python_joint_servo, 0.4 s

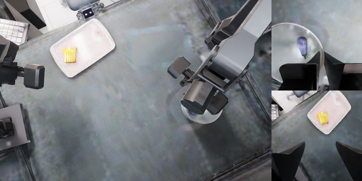R joints 35 61 48 -58 0 -29, -108 -214 153, -17 29 -94, 55 82 15, 71. L joints 24 74 54 -61 0 12, 130 217 99, 9 -13 -99, -93 -37 -4, 4. Camera 144 35 749, -12 4 -99, 38 92 -1
right.servo_j([0.609, 1.069, 0.846, -1.005, -0.008, -0.507])
right.gripper.move(0.071)
left.servo_j([0.424, 1.293, 0.945, -1.068, -0.006, 0.202])
left.gripper.move(0.004)

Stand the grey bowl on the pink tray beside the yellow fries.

right.servo_j([0.609, 1.068, 0.846, -1.005, -0.008, -0.507])
right.gripper.move(0.072)
left.servo_j([0.427, 1.286, 1.121, -1.253, -0.003, 0.205])
left.gripper.move(0.000)
